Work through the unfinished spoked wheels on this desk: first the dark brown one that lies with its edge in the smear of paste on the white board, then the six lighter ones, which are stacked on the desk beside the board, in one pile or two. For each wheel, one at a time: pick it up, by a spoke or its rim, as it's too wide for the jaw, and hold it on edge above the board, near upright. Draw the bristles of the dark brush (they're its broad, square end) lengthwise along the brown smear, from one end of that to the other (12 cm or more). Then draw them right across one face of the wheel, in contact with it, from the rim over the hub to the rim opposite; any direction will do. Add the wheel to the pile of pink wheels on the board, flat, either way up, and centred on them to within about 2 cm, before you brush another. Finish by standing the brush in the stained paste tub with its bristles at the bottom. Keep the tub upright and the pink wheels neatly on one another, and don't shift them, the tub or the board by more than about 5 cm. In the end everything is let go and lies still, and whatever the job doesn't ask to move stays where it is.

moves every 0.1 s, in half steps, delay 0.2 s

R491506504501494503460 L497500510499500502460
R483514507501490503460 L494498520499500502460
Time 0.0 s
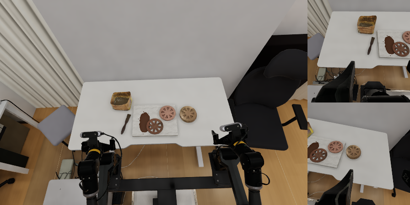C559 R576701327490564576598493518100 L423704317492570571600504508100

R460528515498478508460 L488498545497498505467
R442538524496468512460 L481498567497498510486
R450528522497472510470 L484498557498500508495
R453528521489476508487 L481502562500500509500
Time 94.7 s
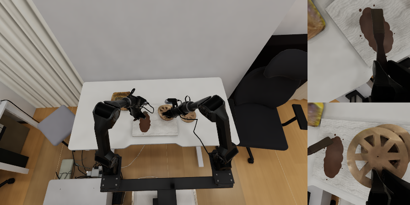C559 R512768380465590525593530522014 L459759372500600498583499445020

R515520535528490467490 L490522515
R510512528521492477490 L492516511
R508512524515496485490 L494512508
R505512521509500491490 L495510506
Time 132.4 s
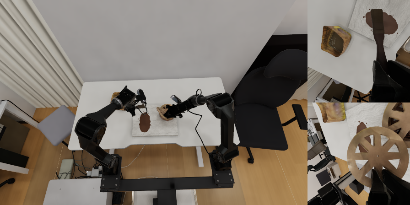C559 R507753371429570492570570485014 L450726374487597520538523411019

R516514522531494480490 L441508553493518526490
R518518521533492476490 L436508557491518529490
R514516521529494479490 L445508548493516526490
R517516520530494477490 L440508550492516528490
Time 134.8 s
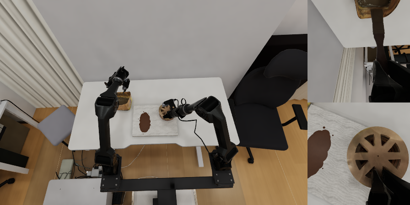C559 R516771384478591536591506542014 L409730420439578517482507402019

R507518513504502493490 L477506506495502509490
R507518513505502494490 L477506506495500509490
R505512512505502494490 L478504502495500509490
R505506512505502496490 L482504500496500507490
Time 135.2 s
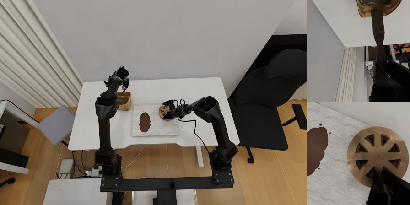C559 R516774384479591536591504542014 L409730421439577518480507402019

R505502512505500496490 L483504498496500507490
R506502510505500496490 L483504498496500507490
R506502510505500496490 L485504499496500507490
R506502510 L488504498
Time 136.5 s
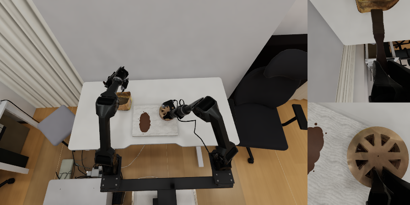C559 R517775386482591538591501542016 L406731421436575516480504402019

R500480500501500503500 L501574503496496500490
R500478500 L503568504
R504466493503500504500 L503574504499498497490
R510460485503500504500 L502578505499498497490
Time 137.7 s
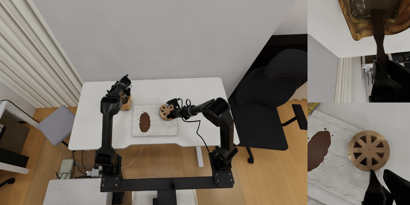C559 R521761381479588542591502542022 L406756421435575509484498401019

R508482480 L503516504
R507484483500498504500 L503514504
R508484484 L504514505
R507484483 L503514504
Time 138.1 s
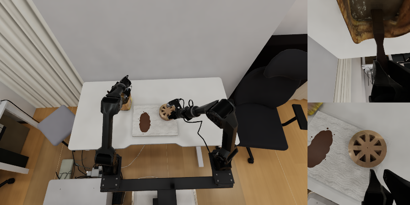C559 R523757378478588542591502542022 L406758421435575510484499401019

R506486485 L503512504
R504492488 L503510504
R503496490 L503508504
R501498489 L503506504
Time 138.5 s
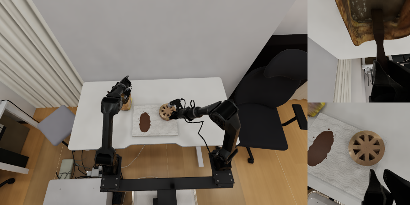C559 R524755377477587543590503543022 L406759421435575510484499401019

R500500491 L503506504
R500500491 L503506504
R500500491 L503504504
R501500494
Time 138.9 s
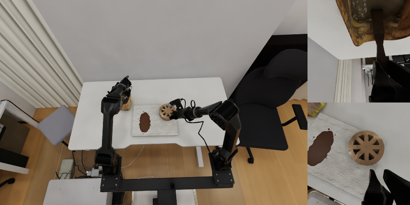C559 R524754377477587543590502543022 L406760421435575510484499401019

R500500496
hold
hold
hold
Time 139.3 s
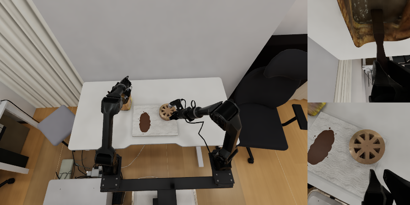C559 R524754376476587542590503543022 L406760421435576511484500401019

hold
L494500499499500502490
L488500501500500504490
L483498502499500506490
L480498503500500509490
L485496503499500506490
L492494503
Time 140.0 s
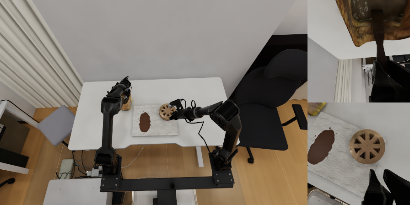C559 R524754376476587542590503543022 L404761421434574510483499401019

L495494502
L497494501
L498494499
L498494499
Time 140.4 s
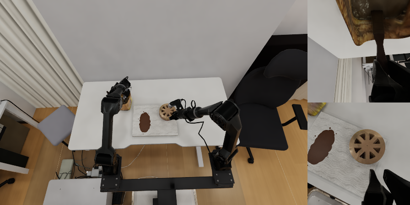C559 R524754376476587542590503543022 L403761422433574511483499401019

L496496498
hold
hold
hold
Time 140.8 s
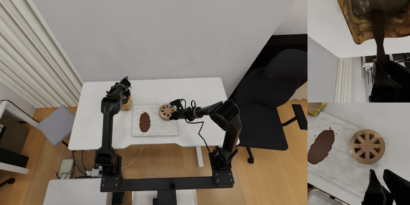C559 R524754376476587542590503543022 L403760422433573510484499401019

L500500500500500500519
L500500500500500500519
L500500500500500500515
hold
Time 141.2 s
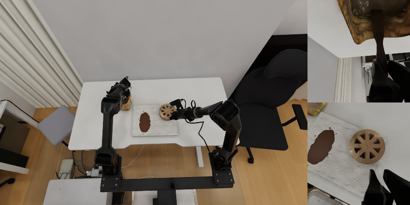C559 R524754376476587542590503543022 L403760422432573510484499401029

hold
hold
hold
L510490498
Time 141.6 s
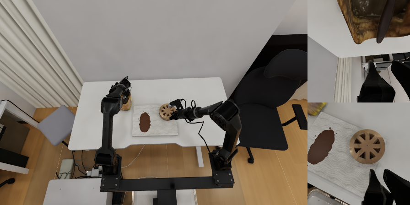C559 R524754376476587542590503543022 L403760422432573510484499401037

L517480498
L528460494
L541440494503500499500
L548414494505504498500
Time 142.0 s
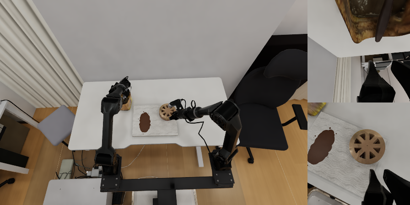C559 R524754376476587542590503543022 L403759421432572509484498401037

L547400493508506497500
L540400489507506495500
L533408488507506495500
L523446487503504495500
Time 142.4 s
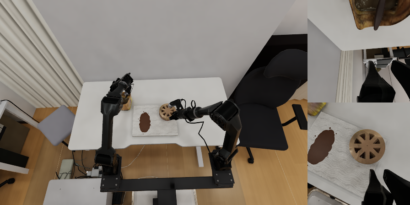C559 R524754376476587542590503543022 L409745422431571514482502402037

L516478490
L512500490
L509508491
L511506492
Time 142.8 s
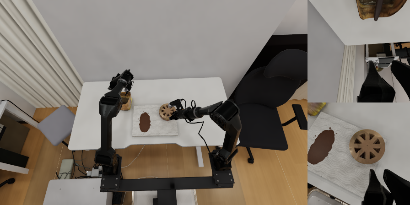C559 R524754376476587542590503543022 L411735421432572518480505402037

L510506494
L509504496
L505500498
hold
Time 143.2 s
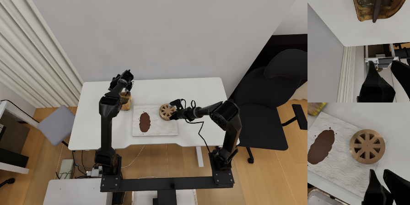C559 R524754376476587542590503543022 L412736420433572517480504402037

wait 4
L500502500503496499500
L500504500505492496500
L500506500512480490500
L498508499518472487500
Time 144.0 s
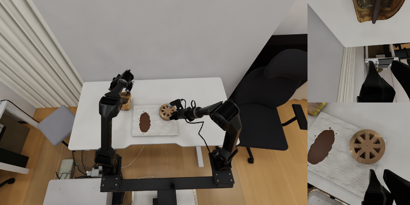C559 R524754376476587542590503543022 L413736420434573517480505402037

L496510500524464483500
L493514501525460482500
L492516503525456482500
L491516504525456482500
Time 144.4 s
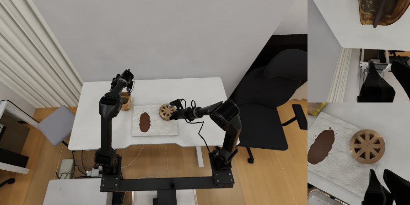C559 R524754376476587542590503543022 L414736420437576514497516401037

L492518503524456481500
L493520501523456483500
L493520501523456483500
L493520501523456483500
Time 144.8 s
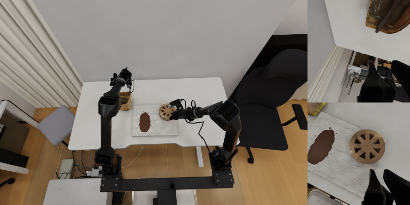C559 R524754376476587542590503543022 L413738420442580512519527406037

L493518501523454483500
L494518503523454483500
L494518503521454482500
L493518501520454483500
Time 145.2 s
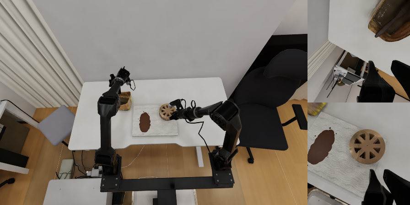C559 R524754376476587542590503543022 L413740420447584508542535417037

L493518501520452483500
L493518501520452483500
L492518503518452482500
L492518503517452484500
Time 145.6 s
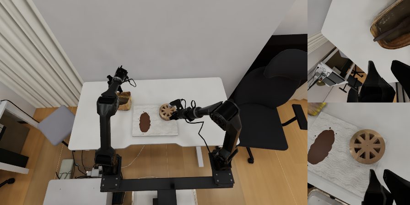C559 R524754376476587542590503543022 L413742419453588506564539434037

L494518503517452484500
L495518502517452484500
L495518502517452484500
L494518503515452483500
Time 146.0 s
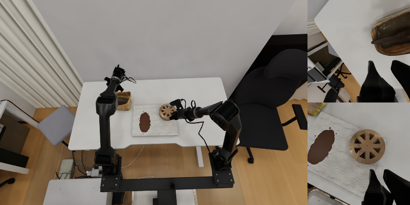C559 R524754376476587542590503543022 L412743419459591503581538456037

L493518505515450483500
L493518505515450485500
L494518503515450485500
L495518502513450484500
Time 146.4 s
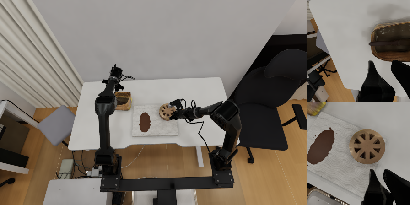C559 R524754376476587542590503543022 L412745419466594501592533482037

L494518503513450484500
L494518503512450486500
L494518503512450486500
L494518503512448486500
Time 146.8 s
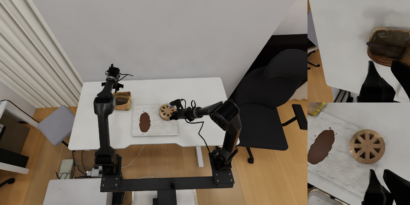C559 R524754376476587542590503543022 L412748419474597500596526512037

L493518505510448485500
L493518505510448485500
L493516505509450487500
L494516503507450486500
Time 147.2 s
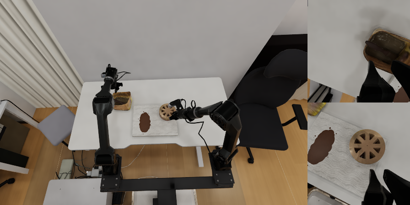C559 R524754376476587542590503543022 L412750419482598499591517539037

L495516506507450486500
L493518505507448486500
L494518503506448485500
L493518505506448485500
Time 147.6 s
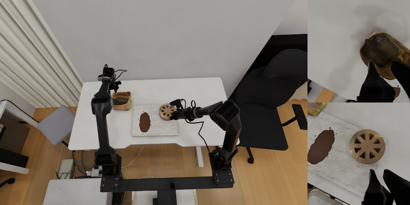C559 R524754376476587542590503543022 L412751419488599498580511559037

L493518505505448487500
L492516507505448487500
L494516508505448487500
L494516508503448486500
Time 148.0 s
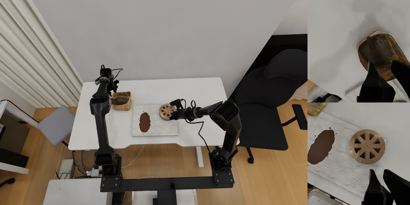C559 R524754376476587542590503543022 L412753418497600498559504581037

L492524507503448486500
L492532507500448487500
L492540507500462491500
L493544505498476495500
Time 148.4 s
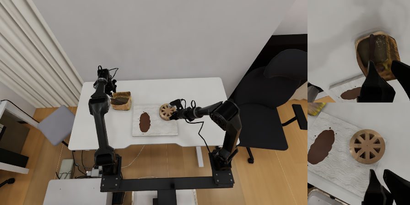C559 R524754376476587542590503543022 L412755418503600498538501593037

L494540508502486496500
L493534510503490499500
L493528510503492499500
L492528507501492498500
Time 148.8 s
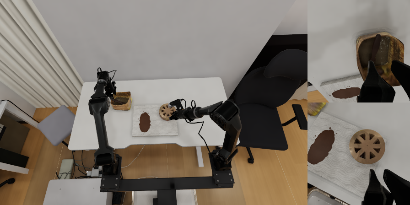C559 R524754376476587542590503543022 L412761418507600497526501597037

L492528507501494498500
L491526509503492499500
L492522511504492500500
L492516511504494500500
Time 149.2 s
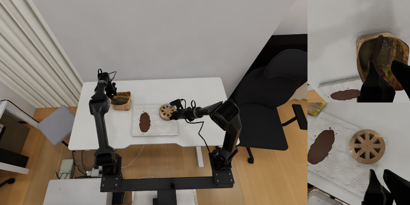C559 R524754376476587542590503543022 L412764417508600495525503597037

L492512507
L493512505
L493510505
L493510505
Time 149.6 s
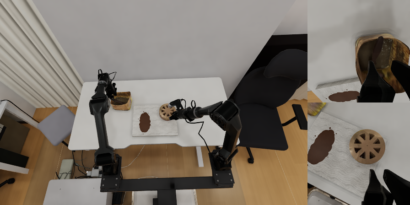C559 R524754376476587542590503543022 L412765418508600497524502597037

L493510505
L494508503
L496506503
L498502504
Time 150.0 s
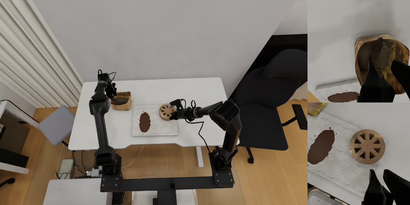C559 R524754376476587542590503543022 L411766418508600497523501597037

hold
hold
hold
hold
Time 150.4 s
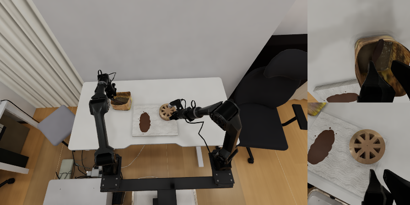C559 R524754376476587542590503543022 L411767418508600497522501598037

hold
hold
hold
hold
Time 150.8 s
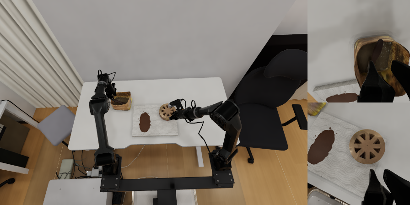C559 R524754376476587542590503543022 L411767419508600498522501598037

L499512502
L498526504
L498538504
L498542504
L498536504501502498500
L498528504
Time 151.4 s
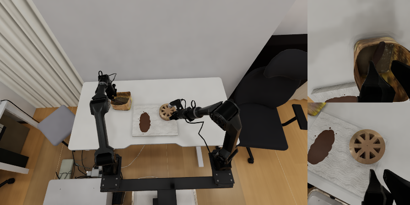C559 R524754376476587542590503543022 L411771419508600497522501598037

L498520504
L500518504
L500518504
L501518503
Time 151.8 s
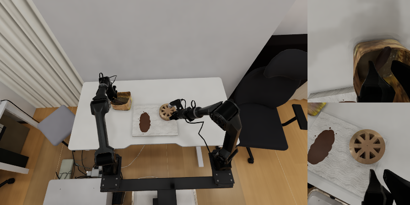C559 R524754376476587542590503543022 L411776419508600497521501598037

L502518501
L502512501
L502508501
L502504501
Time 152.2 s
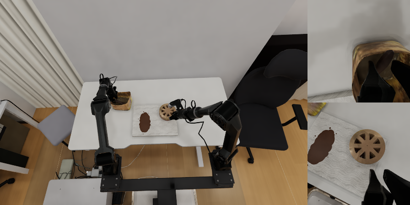C559 R524754376476587542590503543022 L411778419508600498521500598037

hold
hold
hold
hold
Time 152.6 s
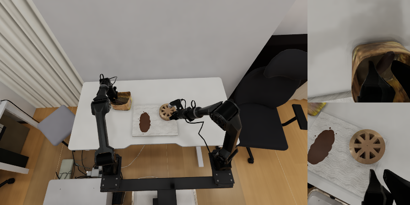C559 R524754376476587542590503543022 L410779419508600498521500598037

L501500498500500500462
L501500498500500500462
L501500498500500500478
L501502498500500500481
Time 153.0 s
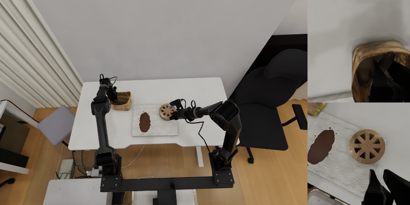C559 R524754376476587542590503543022 L410779419508600498522500598020

L499500497500500500481
L499500497500500500481
L495488497
L488474498502498501490
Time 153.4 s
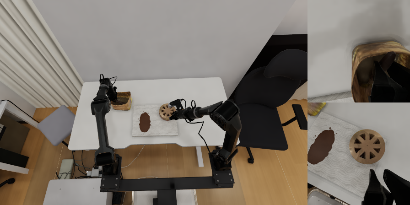C559 R524754376476587542590503543022 L410779419509600498522500598020

L487462504510506503490
L486452513518512505490
L487452525527524509490
L491454529532532512490
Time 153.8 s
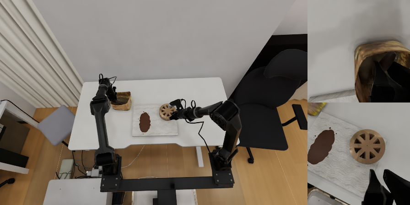C559 R524754376476587542590503543022 L410776419508600500524498597020

L495456531534536513490
L496456529535536516490
L498458530534538518490
L504460531534538518490
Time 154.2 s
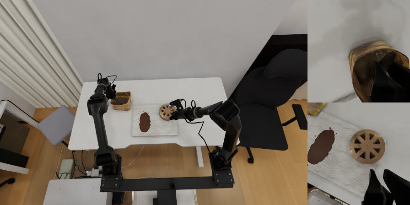C559 R524754376476587542590503543022 L408771422505599514539485591020

L508460531535538520490
L512460533534538522490
L513458532533538524490
L514458530533538524490
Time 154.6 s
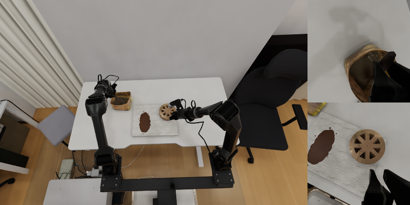C559 R524754376476587542590503543022 L409766425500595532561474575020

L516460526532538526490
L516464526531538527490
L519466524531538527490
L520468522532538530490
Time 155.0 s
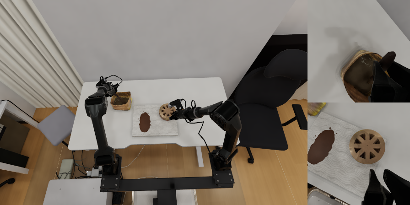C559 R524754376476587542590503543022 L411762428498589546577472557020

L523468521532536530490
L524466519532534530490
L528472519531536532490
L529478518528536533490
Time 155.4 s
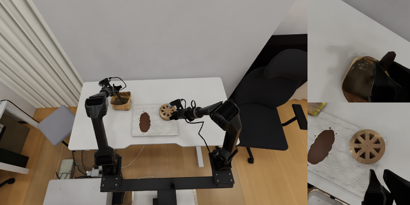C559 R524754376476587542590503543022 L414760430496581558589477539020

L523480516521526525490
L520482513518522521490
L520484510518518518490
L522484509518518518490
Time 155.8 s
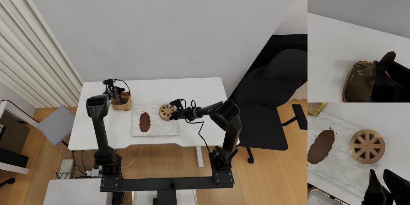C559 R524754376476587542590503543022 L418759431496573568598488518020

L520484508515516515490
L519486507515514515490
L519486507517516515490
L517486507513514514490
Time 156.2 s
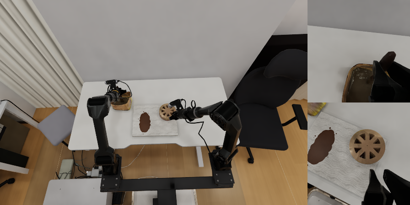C559 R524754376476587542590503543022 L420759431496568573599495510020

L514488507510508507490
L510490507506506505490
L508492506505504503490
L505492507
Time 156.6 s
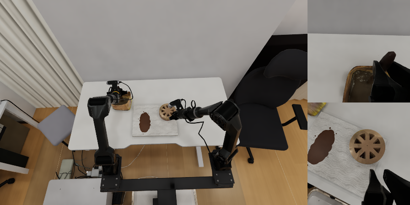C559 R524754376476587542590503543022 L421758431497565576600500504020

L506492505
L506494505
L504496505
L503496504
